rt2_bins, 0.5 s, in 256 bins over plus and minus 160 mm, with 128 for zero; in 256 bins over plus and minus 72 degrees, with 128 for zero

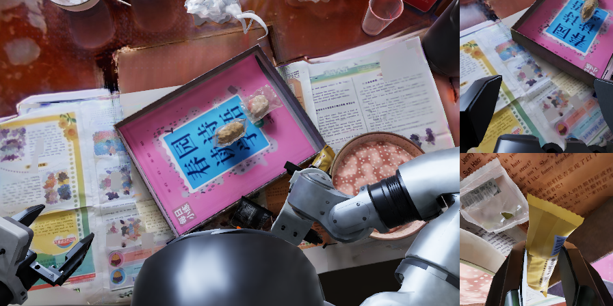R 198 -136 38, 22 -18 -96, 56 83 -3, 22. L 145 231 166, 65 -45 -61, -53 -84 6, 77. Camera 111 7 713, 21 -1 -98, -6 -100 0

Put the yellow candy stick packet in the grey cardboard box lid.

0 129 129 137 128 128 128 204 128 128 128 128 128 128 17
